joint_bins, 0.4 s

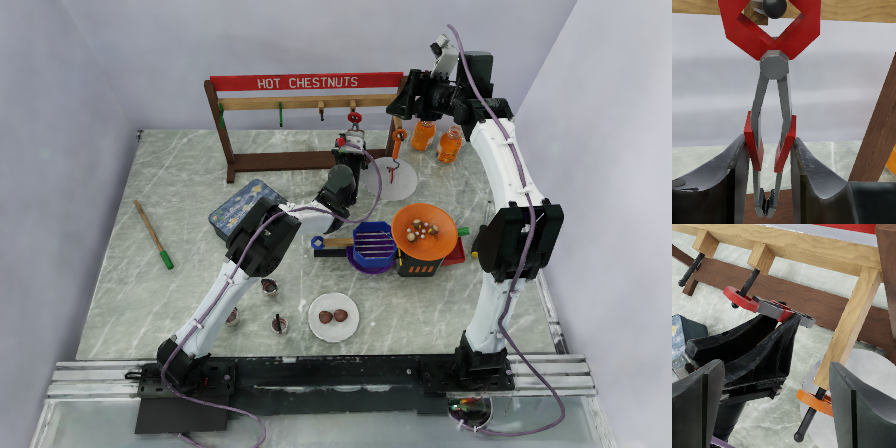R joints 4 113 115 -31 -32 9, 530 -169 304, 70 58 -42, 44 -81 -38, 59. L joints -42 149 104 63 -32 4, 572 -73 163, 96 -14 26, -17 -98 9, 22. Camera -175 17 953, 52 -4 -85, -2 -100 3

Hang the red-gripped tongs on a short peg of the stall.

128 128 128 128 128 128 172 129 130 131 126 129 128 0
